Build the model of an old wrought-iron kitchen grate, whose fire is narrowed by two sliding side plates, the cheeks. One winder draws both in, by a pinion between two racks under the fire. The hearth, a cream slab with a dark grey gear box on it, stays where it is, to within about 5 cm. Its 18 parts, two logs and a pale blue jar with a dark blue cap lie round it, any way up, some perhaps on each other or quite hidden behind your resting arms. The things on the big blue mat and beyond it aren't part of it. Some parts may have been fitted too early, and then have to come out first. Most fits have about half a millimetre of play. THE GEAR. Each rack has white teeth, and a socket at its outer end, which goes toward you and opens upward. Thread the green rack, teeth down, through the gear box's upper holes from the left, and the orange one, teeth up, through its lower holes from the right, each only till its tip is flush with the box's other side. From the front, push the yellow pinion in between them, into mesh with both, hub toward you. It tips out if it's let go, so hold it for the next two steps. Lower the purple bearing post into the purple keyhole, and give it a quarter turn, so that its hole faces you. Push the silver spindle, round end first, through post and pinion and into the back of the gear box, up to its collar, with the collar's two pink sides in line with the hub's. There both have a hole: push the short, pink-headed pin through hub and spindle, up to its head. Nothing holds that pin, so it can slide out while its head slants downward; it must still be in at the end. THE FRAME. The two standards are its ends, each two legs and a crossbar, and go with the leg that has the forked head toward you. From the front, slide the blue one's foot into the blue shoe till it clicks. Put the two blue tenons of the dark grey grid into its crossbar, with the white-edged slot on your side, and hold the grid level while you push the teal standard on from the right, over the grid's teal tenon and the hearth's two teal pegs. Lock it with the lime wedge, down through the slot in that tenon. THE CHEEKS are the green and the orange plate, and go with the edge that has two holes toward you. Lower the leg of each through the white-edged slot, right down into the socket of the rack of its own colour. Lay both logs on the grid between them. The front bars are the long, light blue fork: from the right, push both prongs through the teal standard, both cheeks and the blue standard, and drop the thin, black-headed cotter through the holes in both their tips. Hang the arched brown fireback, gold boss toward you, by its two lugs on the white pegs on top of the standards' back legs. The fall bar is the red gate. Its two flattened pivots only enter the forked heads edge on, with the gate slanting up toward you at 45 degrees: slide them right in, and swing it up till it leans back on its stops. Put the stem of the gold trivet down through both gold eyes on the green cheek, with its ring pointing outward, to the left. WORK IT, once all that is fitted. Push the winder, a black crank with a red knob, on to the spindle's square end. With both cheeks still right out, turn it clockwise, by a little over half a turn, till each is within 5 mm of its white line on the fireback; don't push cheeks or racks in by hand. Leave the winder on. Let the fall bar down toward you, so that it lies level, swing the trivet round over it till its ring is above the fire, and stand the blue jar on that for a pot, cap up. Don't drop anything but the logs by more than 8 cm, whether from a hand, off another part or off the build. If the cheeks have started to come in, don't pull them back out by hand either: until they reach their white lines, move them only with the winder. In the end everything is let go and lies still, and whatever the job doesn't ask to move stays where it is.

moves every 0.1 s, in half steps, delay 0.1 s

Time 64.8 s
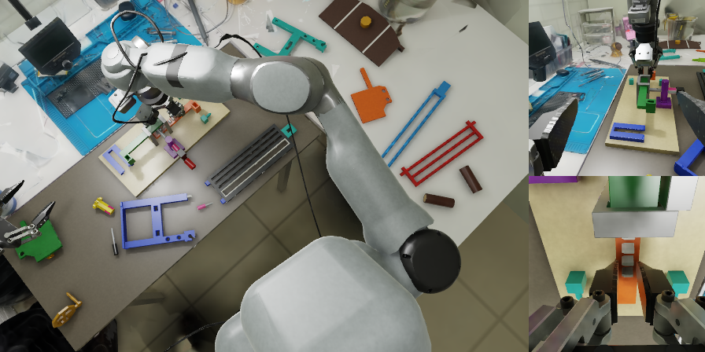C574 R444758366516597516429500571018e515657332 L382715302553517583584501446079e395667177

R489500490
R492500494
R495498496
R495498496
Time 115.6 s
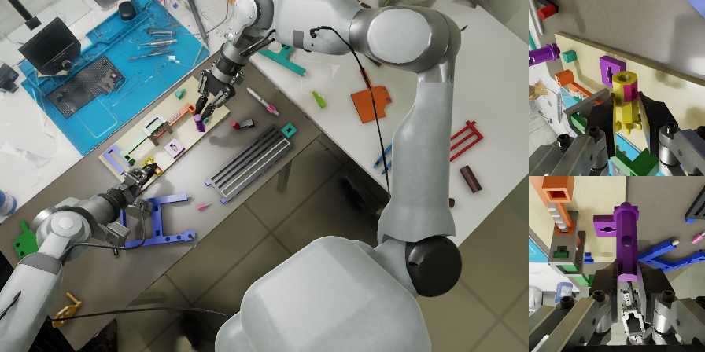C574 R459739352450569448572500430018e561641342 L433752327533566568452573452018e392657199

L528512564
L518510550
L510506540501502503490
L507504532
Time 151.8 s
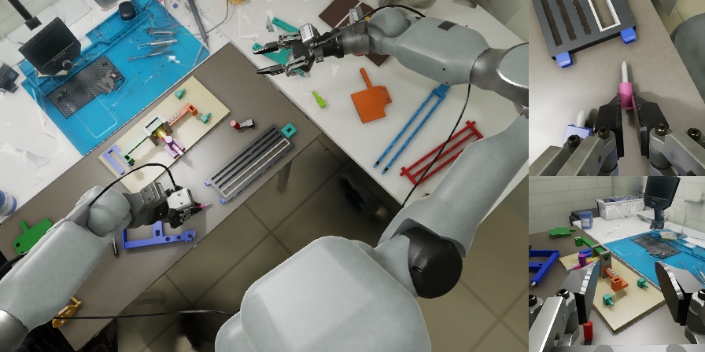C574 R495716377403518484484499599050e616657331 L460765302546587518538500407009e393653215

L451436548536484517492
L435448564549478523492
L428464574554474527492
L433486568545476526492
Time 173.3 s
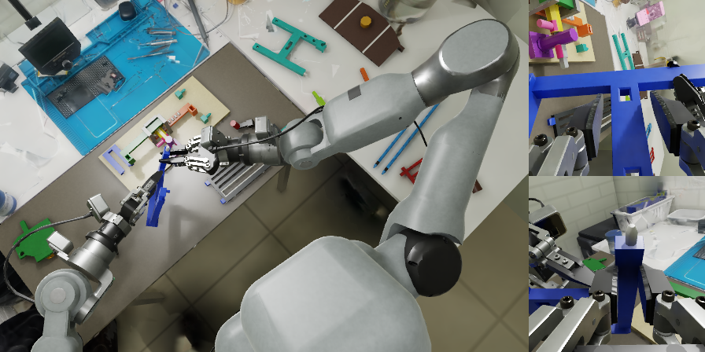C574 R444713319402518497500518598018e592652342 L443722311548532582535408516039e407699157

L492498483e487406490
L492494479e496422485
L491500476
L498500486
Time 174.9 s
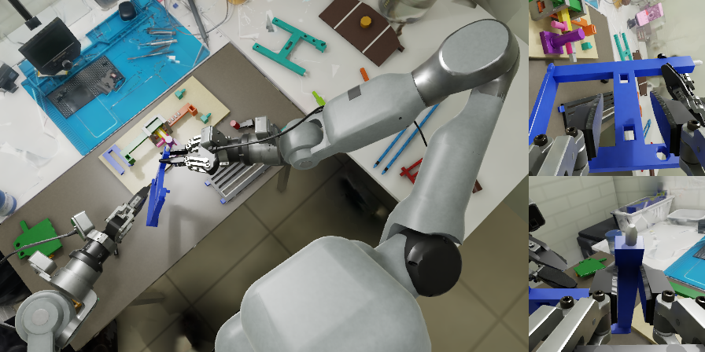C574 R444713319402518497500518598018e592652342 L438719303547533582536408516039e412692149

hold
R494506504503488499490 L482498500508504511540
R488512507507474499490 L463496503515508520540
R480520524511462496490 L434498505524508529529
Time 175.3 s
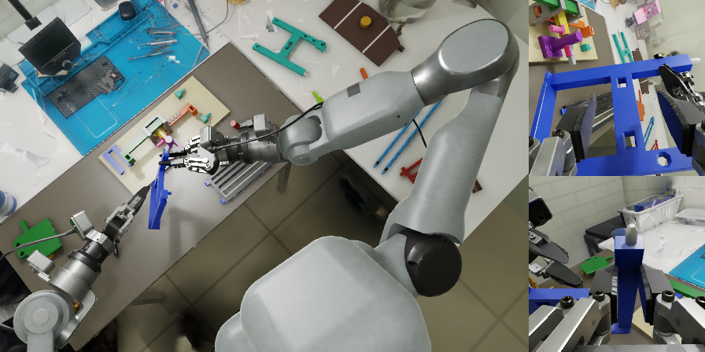C574 R444714318402518490493517598018e590652342 L436719302548532582542410511060e412692149

R475526526513452495490 L418498501529512538510e488472507
R453530540514444498490 L399496499534514545500e475444517
R436538543512438497490 L384498499539518554500
R417542545515448496490 L378502501539518554500
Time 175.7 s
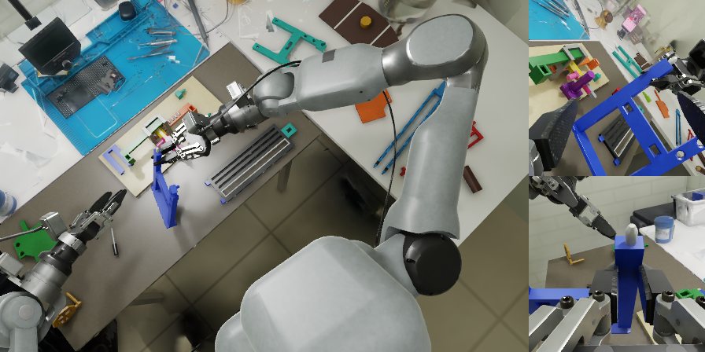C574 R438719319415523452453510588018e575653346 L421716303549526583567428483079e408685153

R406544540518458495490 L377506500536516554500
R413536521522474490490 L386512498532514550500
R420526516526488486490 L396516496530512545500
R444514502525494485490 L413514497524510538500
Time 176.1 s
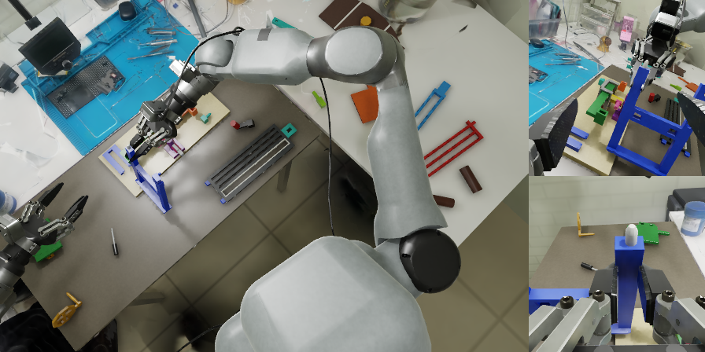C574 R421728323433536435431504573018e546659346 L399714303552519583583467456079e400665166

R454508499521496488490 L423508499520508533500
R471510502516498490490e470492488 L443504500517506525500
R476510500514498493490e479500493 L453504500513504519500
R485502500505500498490 L465504499510504516500
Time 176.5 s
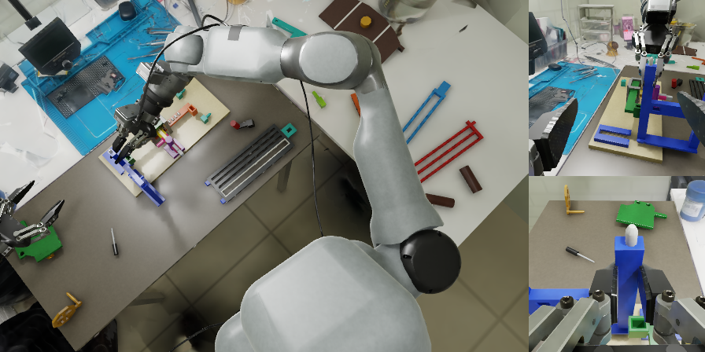C574 R412730323439550439429499571018e535656343 L387715302553518583585493447079e396661177

R493500497 L469500501509504513500
L482500500506502507500
L491502500
R502502496
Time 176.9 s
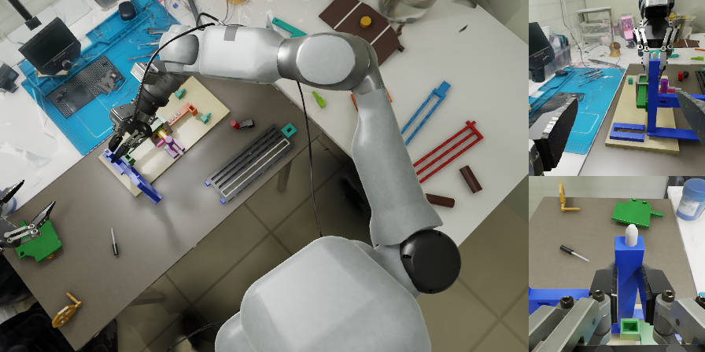C574 R411730323439552440429498571018e534656342 L382715302554518582583502445079e394661181

R502502496
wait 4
R498506499
R497512501500502500490
R496514503
R498508504
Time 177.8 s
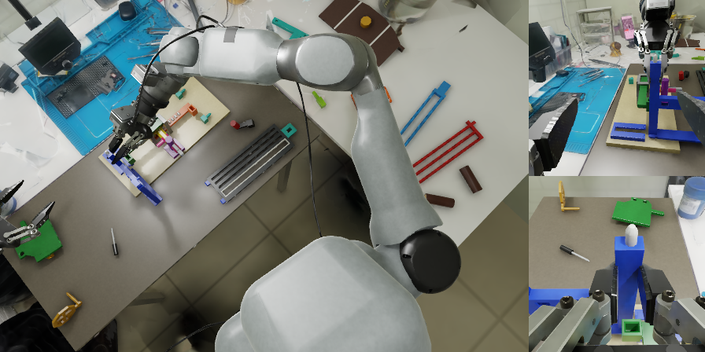C574 R411731323439551440430499571018e534657342 L382715302554518582584502445079e394661181

R498506504
R496502509e506514505
R493502510e506518507
R492502512
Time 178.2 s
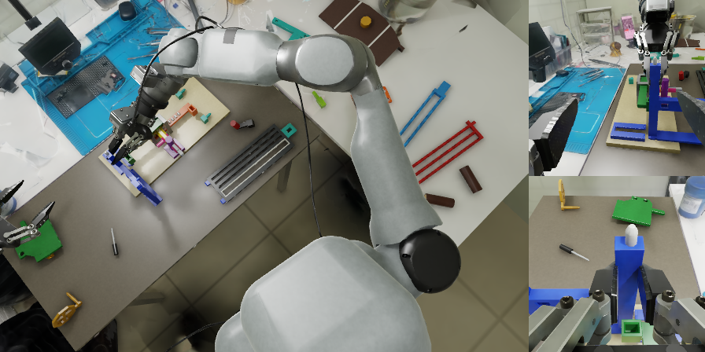C574 R410732323439551440429499571018e534659343 L382715302554518582584502445079e394661181

R494502513
R494502513
R493502510
R493502510
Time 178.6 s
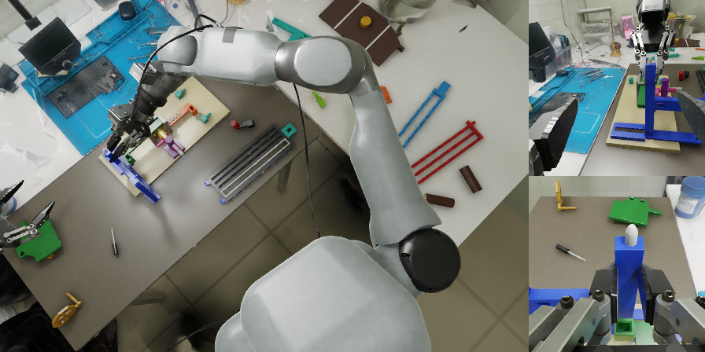C574 R409732324439551440430499571018e533661343 L382715302554518582584502445079e394661181

R496502509e506514505
R494502508e506516505
R493500510
R492502512
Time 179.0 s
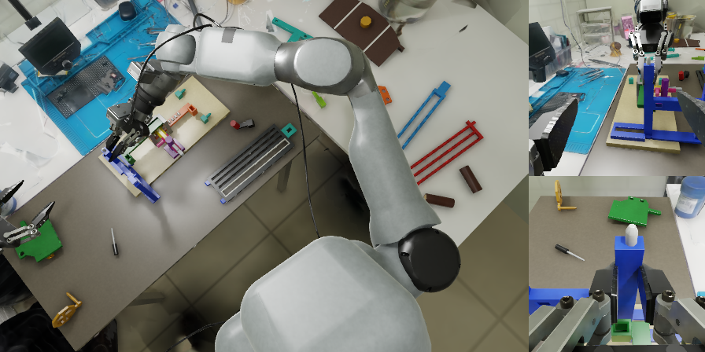C574 R409732325439551439429499571018e533663343 L382715302554518582584502445079e394661181

R491502514
R493502510
R493502510
R494502508e501514503
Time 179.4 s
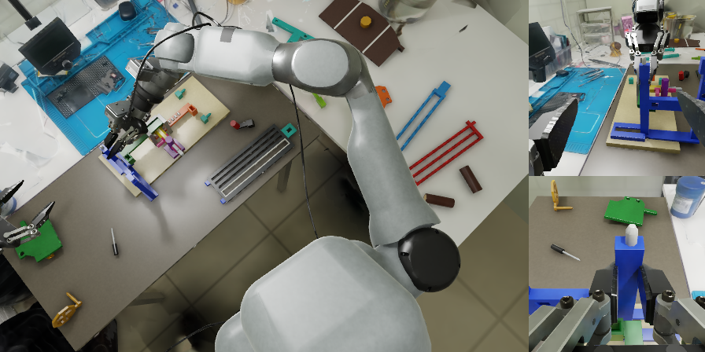C574 R407732326439551440430499571018e532664343 L382715302554518582584502445079e394661181

R492502507e503516504
R493502510502504501490
R492502512
R495502511
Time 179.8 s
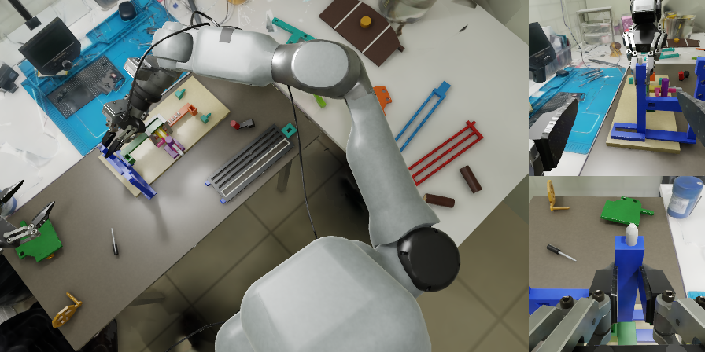C574 R406732327438551441430499572018e532666343 L382715302554518582584502445079e394661181

R494502513
R495502511
R494502513
R495502511e499518502
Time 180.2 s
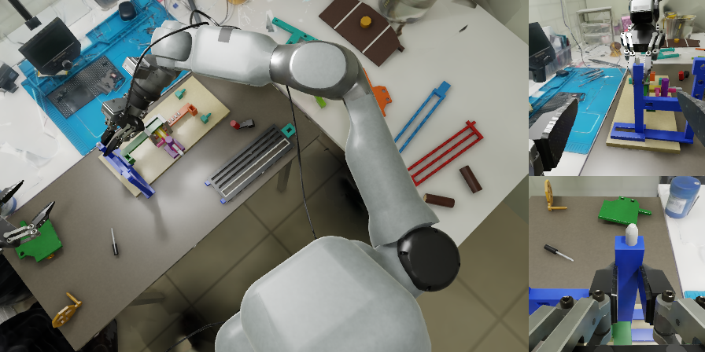C574 R405732328438551441430498572018e531667343 L382715302554518582584502445079e394661181

R493502510e501518503
R492502512
R492502512
R493502510
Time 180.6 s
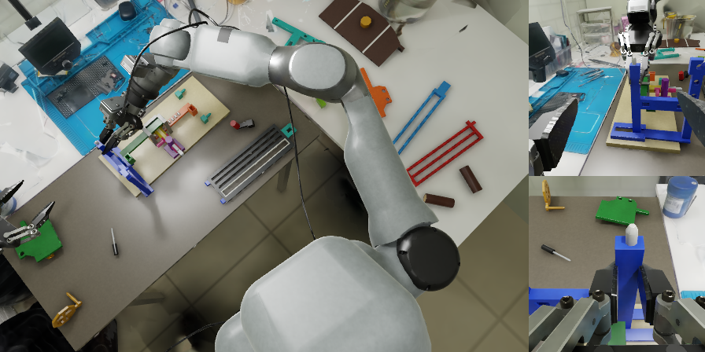C574 R404732329438552441430498572018e531669343 L382715302554518582584502445079e394661181

R495502511
R495502511
R492502512
R492502512
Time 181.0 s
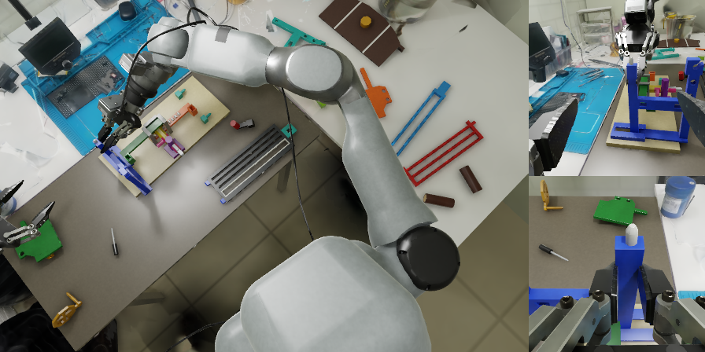C574 R403732330438552441430499572018e529670343 L382715302554518582584502445079e394661181

R494502513e497518501
R495502511e497518501
R492502512
R491502514
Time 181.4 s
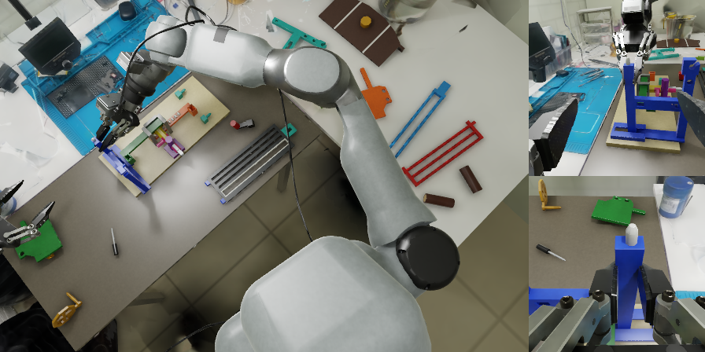C574 R402732331438552441430499571018e528672342 L382715302554518582584502445079e394661181

R492502512
R491502514
R491502514
R491502514
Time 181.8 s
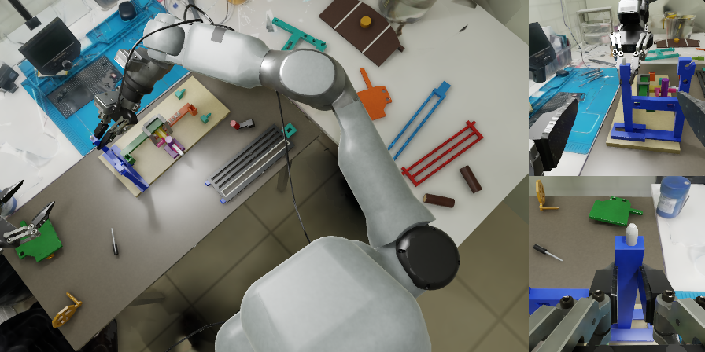C574 R401732332438552441430499571018e526673341 L382715302554518582584502445079e394661181

R491502514
R491502514
R492502512
R491502514e493516497
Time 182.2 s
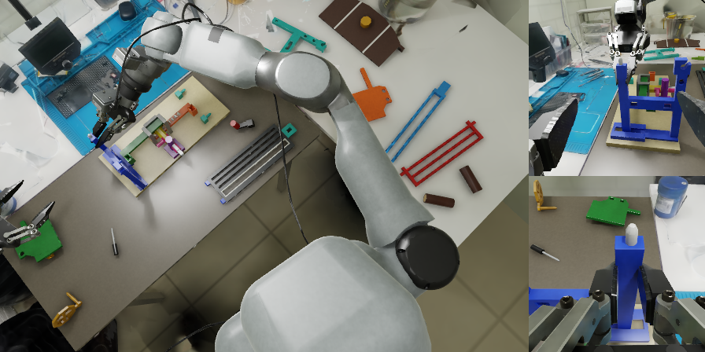C574 R400732333438552440430499571018e524674341 L382715302554518582584502445079e394661181

R489502515e489518495
R490502517
R490502517
R490502517
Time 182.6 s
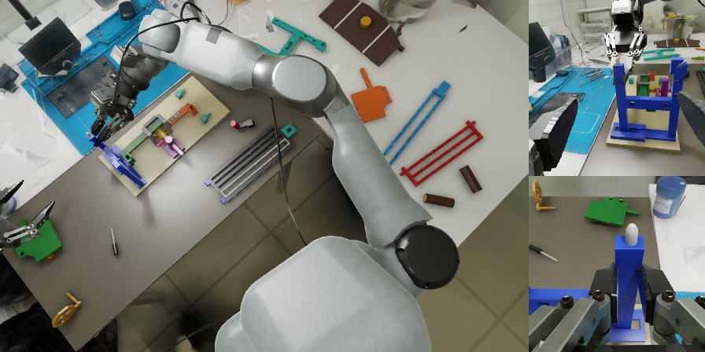C574 R399732334439551440429499571018e523676340 L382715302554518582584502445079e394661181

R500500500500500500490
hold
hold
hold
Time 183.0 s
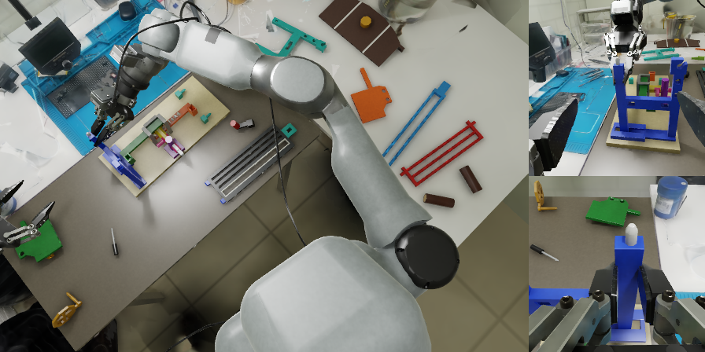C574 R399732334439551439429500571018e522677339 L382715302554518582584502445079e394661181

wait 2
R500500500
R502500501
R504500502499500502490
R505498504
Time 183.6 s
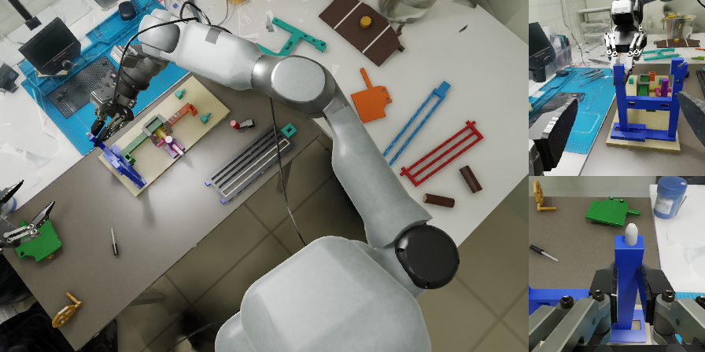C574 R399732334439551440429499571018e522677340 L382715302554518582584502445079e394661181

R506498505496500503490
R505498504
R505498504
R504498502
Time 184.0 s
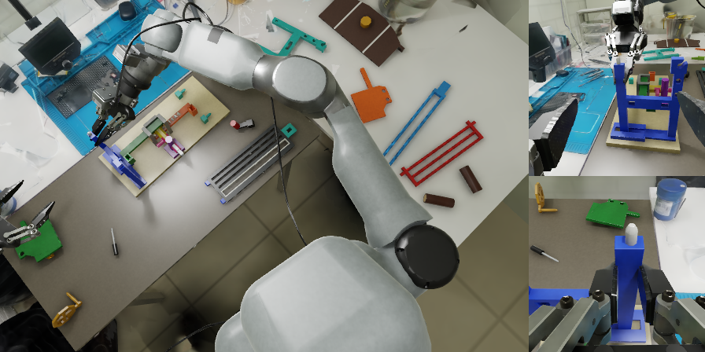C574 R400732334438550439429499571018e523677340 L382715302554518582584502445079e394661181

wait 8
R498500499
R497500501
R495500502
R494500504
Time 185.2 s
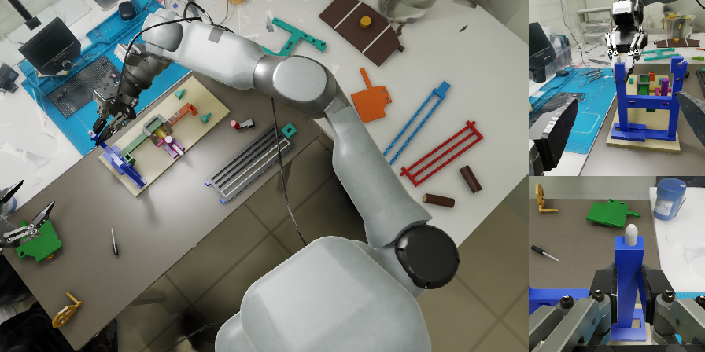C574 R400732335439550439429500571018e523678340 L382715302554518582584502445079e394661181

R490500507
R489500508
R486500511
R484500515
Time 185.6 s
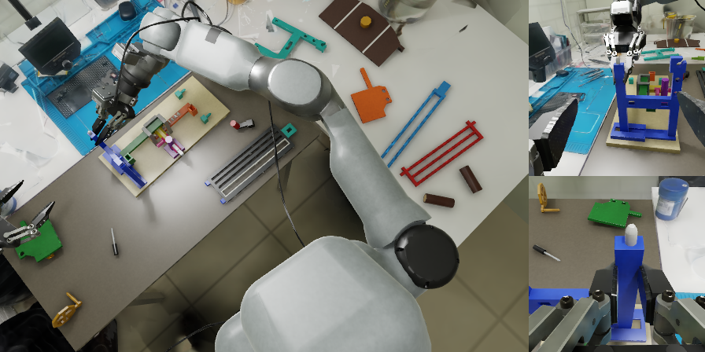C574 R400732335440550437428500569018e520679338 L382715302554518582584502445079e394661181

R485500517
R500500500500500500490
R500500500
hold
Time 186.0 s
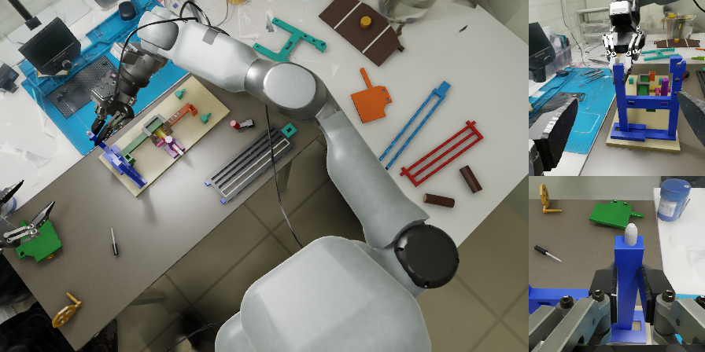C574 R399732334441549436427501569018e519679337 L382715302554518582584502445079e394661181

hold
hold
R500500500
R501500498
hold
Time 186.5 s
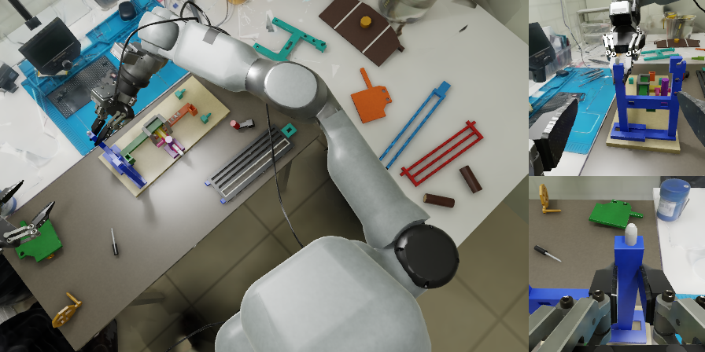C574 R399732334440549437428501569018e519679338 L382715302554518582584502445079e394661181

R503500499
R505500498
R506500496502502501490
R507498494504504502490
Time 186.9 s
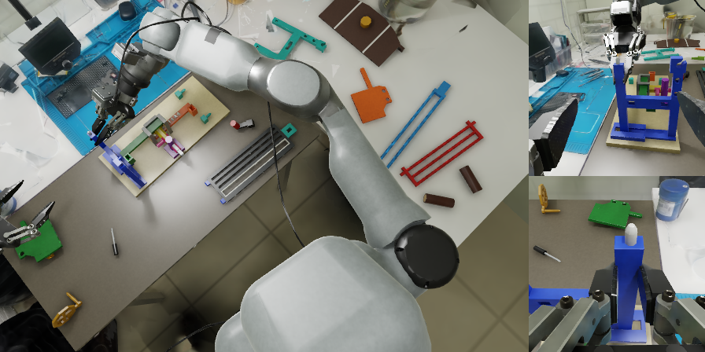C574 R400732334439549438428500570018e521679339 L382715302554518582584502445079e394661181

R506498492
R503498493
R503498493
R503498493
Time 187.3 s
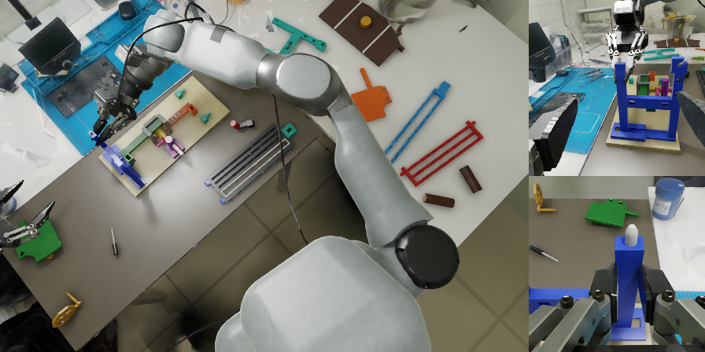C574 R400732335438550440430499571018e525677341 L382715302554518582584502445079e394661181

R503498493
R501498494
R501498494
R503498495
R503498495
R499500497503500499490
R496500500504502497490
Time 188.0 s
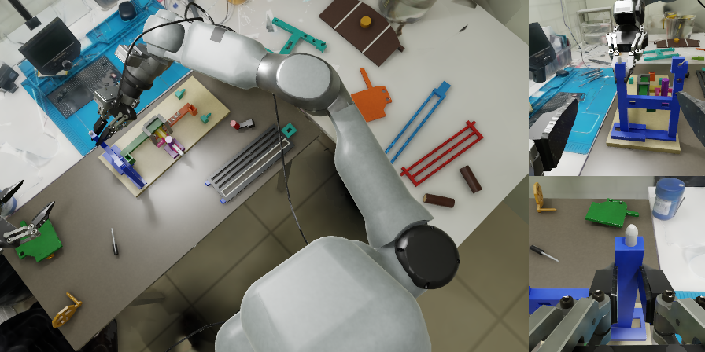C574 R400732334438550440430499571018e525677341 L382715302554518582584502445079e394661181

R495500502
R494498504
R492498507
R490500511
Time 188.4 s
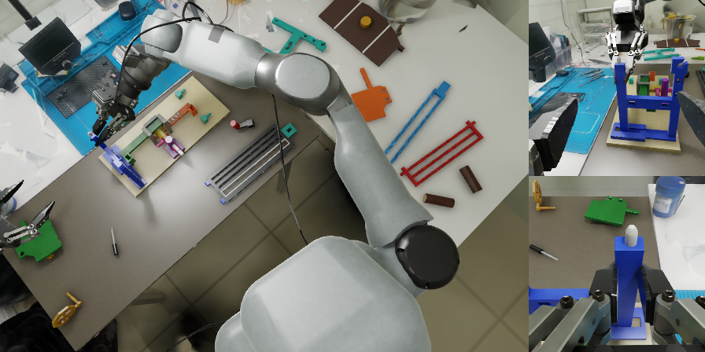C574 R400732334439552440430499571018e524676340 L382715302554518582584502445079e394661181

R489500515
R486498516
R487498514
R490498511
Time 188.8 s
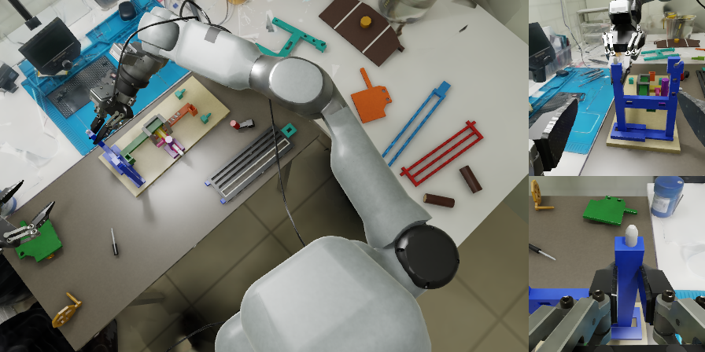C574 R398732336439552440430499571018e521677339 L382715302554518582584502445079e394661181

R492498507
R491498509
R491498509
R493498510
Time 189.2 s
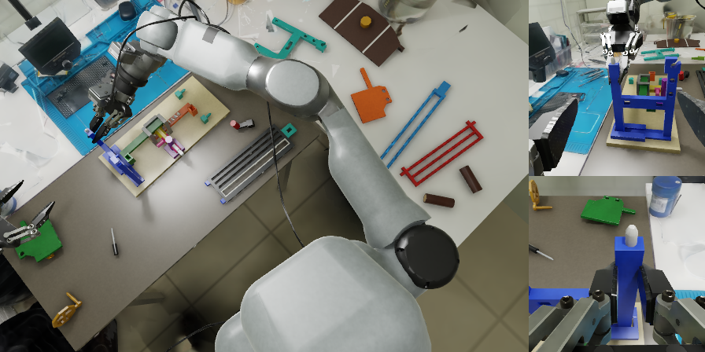C574 R398732336439552440430499571018e520678338 L382715302554518582584502445079e394661181

R495498506
R495500506
R496498505
R496498505
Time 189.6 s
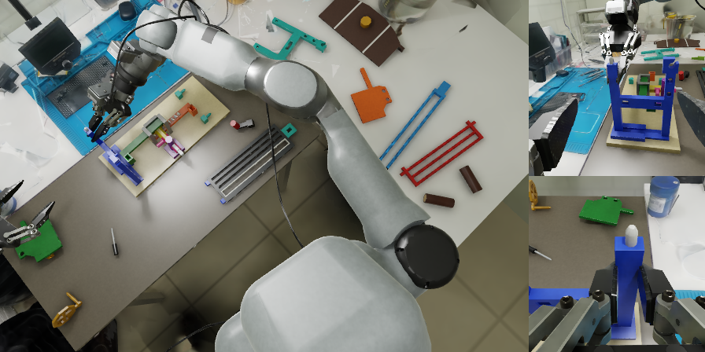C574 R397732337439552440430499571018e519678338 L382715302554518582584502445079e394661181

R496500505
R496500505
R496498503
R498498504
R498498504502500501524
R498498504502500501524
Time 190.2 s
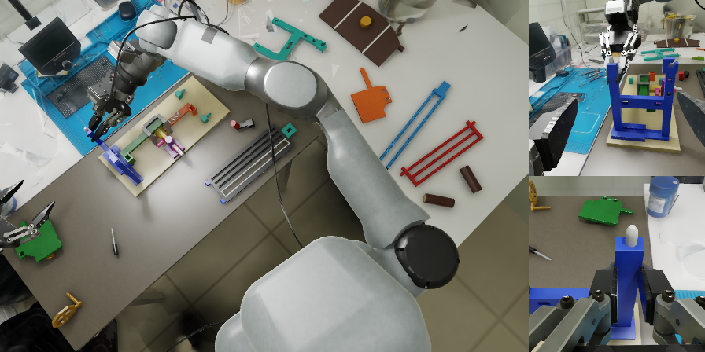C574 R397732337438552441430499571019e519678337 L382715302554518582584502445079e394661181

R499500502500500500520
R501504494500498500506
R502506492
R503506493
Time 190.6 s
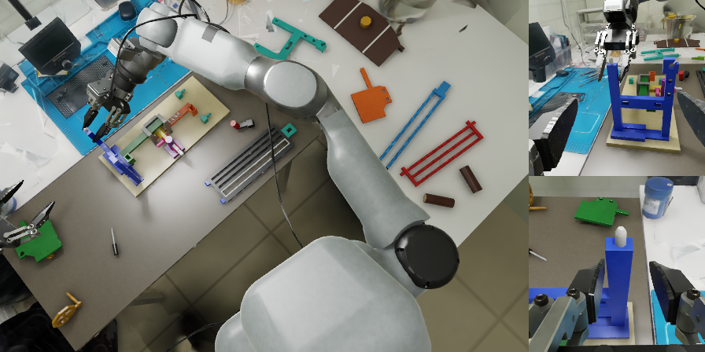C574 R397731338437551441431497572040e519678337 L382715302554518582584502445079e394661181

R502504496
R506498505
R511494510498500499500
R517488517
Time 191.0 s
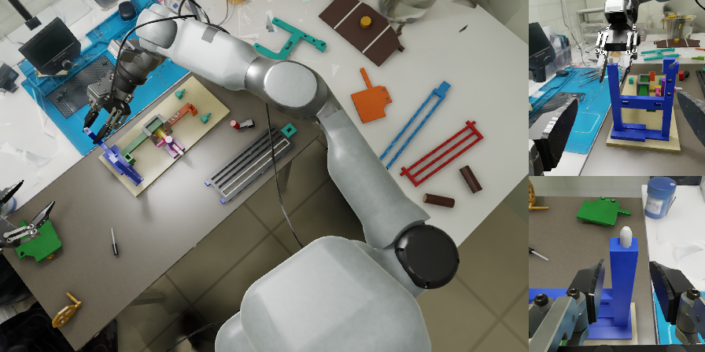C574 R397731338438551441430498571040e519678338 L382715302554518582584502445079e394661181

R517484521
R515482520
R508486511
R513484510
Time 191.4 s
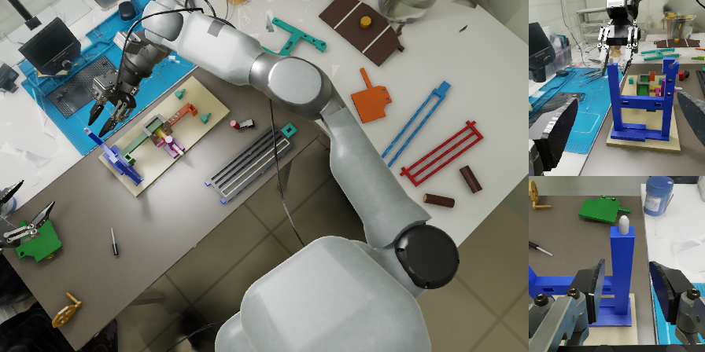C574 R400729341438551441430499572040e521677339 L382715302554518582584502445079e394661181

R519480516
R515482516
R505490504
R499496497
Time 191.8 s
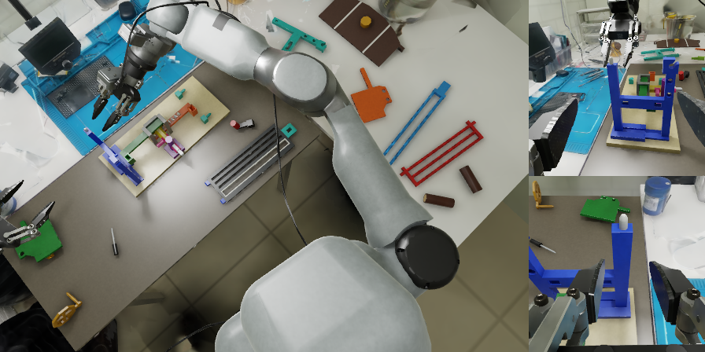C574 R403727344438551441430499572040e523676340 L382715302554518582584502445079e394661181

R498496499
R498496499
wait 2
R522496506499504502540 L522504499496500500521
R545492512498510504540 L543508498493500501521
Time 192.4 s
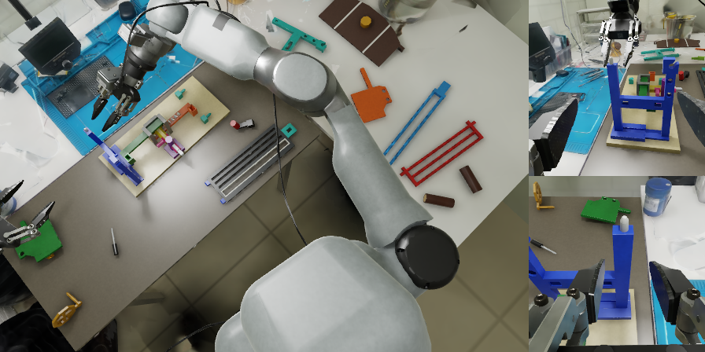C574 R404727344437551441431498572046e526675341 L383715302554519582584502445082e395661180

R577490525497512507528 L574506497492504503514
R591488518496512509510 L593506495489506504500
R610490525493516510500 L616502497489508506500
R622486528492518512500 L629504498486508507500
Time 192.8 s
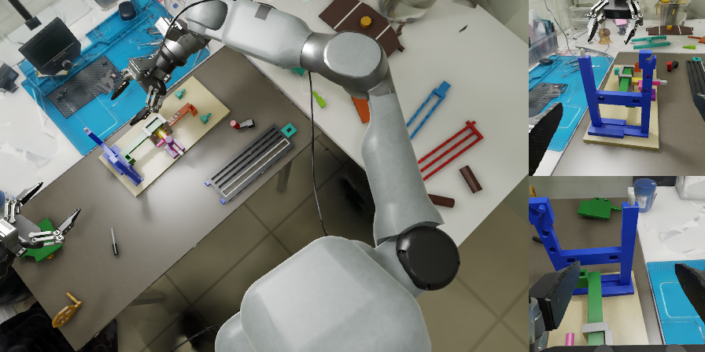C574 R419724351428546448440496580079e549672348 L397719301554528580583500444100e398661172

R628488533492520512500 L640508503485510508500
R627488530492520512500 L641512506484510510500
R626488532492522512500 L636522511482512516500e501488503
R625488534492522512500 L634530516479514517500
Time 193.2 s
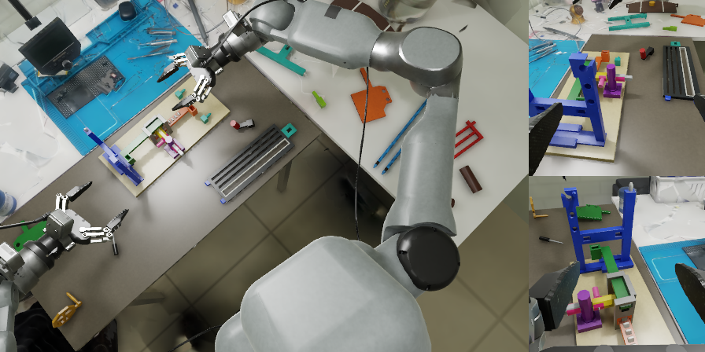C574 R445721360417536458454496589080e582672348 L422723302554542572580499440100e401662166

R624488536492522512500 L630538525477514520500
R624490538492522512500 L627550530474514523500
R614492535493520510500 L625556534474514523500
R605496531494518508500 L622556537475516521500
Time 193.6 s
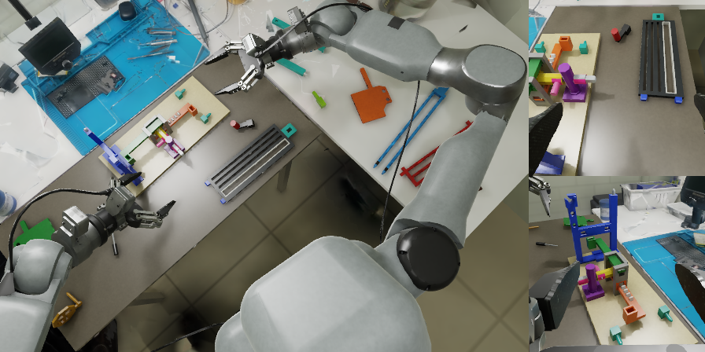C574 R471717369408526471470497595080e607674339 L446732309551562560576501435100e399647183

R589496526496516509500 L615558538477514520500
R579498524495514506500 L608556544480512519500
R561500515496510505500 L597552538482512516500
R547500513496508505500 L584546542484510515500
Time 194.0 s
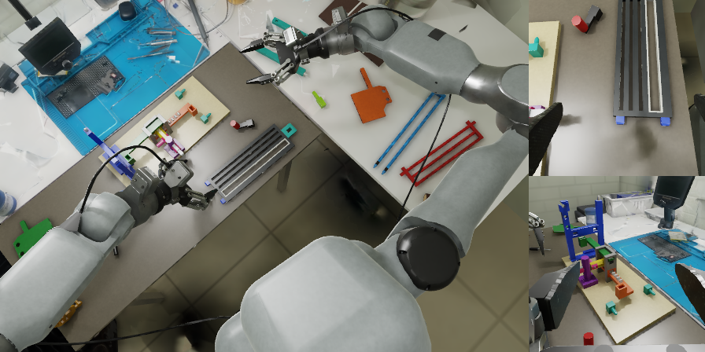C574 R488715375404520481481498598080e621675329 L468743318545577545571500429100e402633215

R534502507496506503500 L568540538487506514500
R528504506499506502500 L562534533490506511500
R514504502 L545524526494506508500e526508567
R504506500 L535518521495504506500
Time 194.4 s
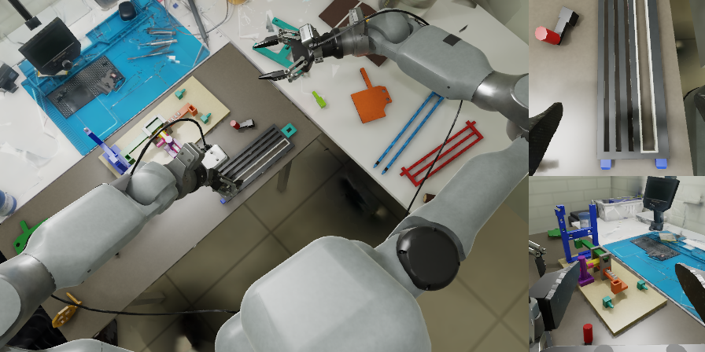C574 R495715377403517485485499599080e625676325 L481751325540585535567499426100e409631238

R501506498 L525514518496502505500
R501506498 L524512515496502505500
R501506498 L511508510
R501506498 L505502504
